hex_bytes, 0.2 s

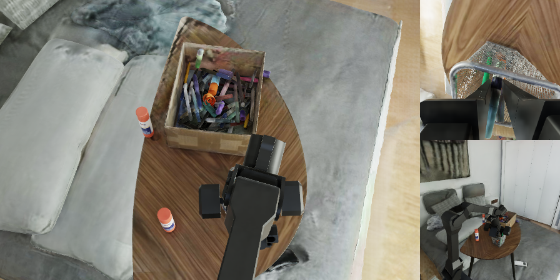R 83 724 215, 9 95 29, -100 9 -1, 14. Camera 811, 0 90 43, 100 0 0

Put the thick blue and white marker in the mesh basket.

8017FD813800800800AE9
